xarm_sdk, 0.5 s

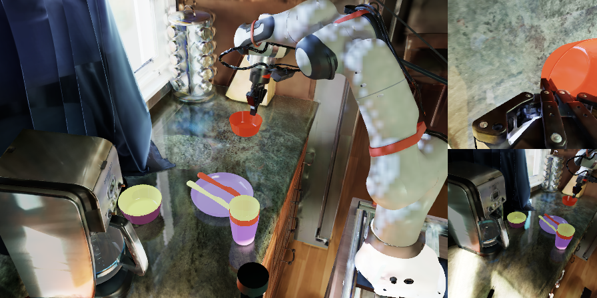R 510 -436 60, 4 25 -97, 16 95 26, 2. Camera 125 811 835, 30 -75 -59, -93 -37 0
arm.set_servo_cartesian([510.3, -436.5, 60.3, 165.0, 0.0, 170.7])
arm.set_gripper_position(22)

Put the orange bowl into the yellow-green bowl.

arm.set_servo_cartesian([547.3, -297.6, 116.7, 165.3, 0.0, 169.7])
arm.set_gripper_position(0)
